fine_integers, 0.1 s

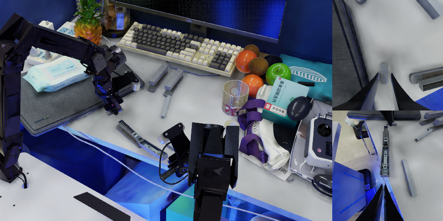R 250 -68 42, 19 73 -65, 96 -27 -2, 0. L 359 209 16, 21 -11 -97, -48 -88 0, 26. Camera -461 -510 1024, 61 39 -69, 54 -84 0
25019,-6795,4212,-19662,-14811,-8918,0,35858,20920,1601,29687,-7543,3536,2572

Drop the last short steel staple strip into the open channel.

24998,-6810,4188,-19662,-14829,-8906,0,35863,21019,1098,29694,-7568,3510,2393
